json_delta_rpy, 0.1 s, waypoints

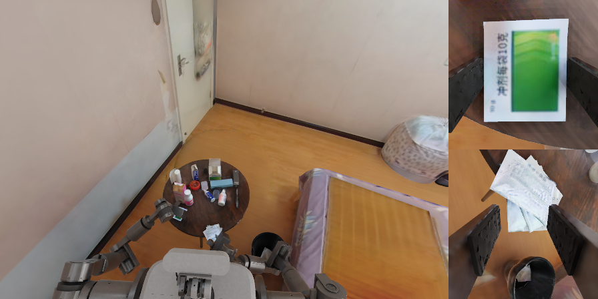R 356 -20 629, 65 14 -75, 70 -49 51, 40. L 519 217 598, 32 -12 -94, -34 -94 1, 68. Camera -114 -56 1858, 69 1 -72, 5 -100 3

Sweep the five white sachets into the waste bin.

{"right": {"position": {"x": -2.1, "y": -2.3, "z": -5.7}, "rotation": {"roll": -2.9, "pitch": -7.6, "yaw": 4.7}, "grip": 0.49}, "left": {"position": {"x": -0.1, "y": 0.5, "z": -1.9}, "rotation": {"roll": 0.4, "pitch": -0.1, "yaw": -0.3}, "grip": 0.70}}
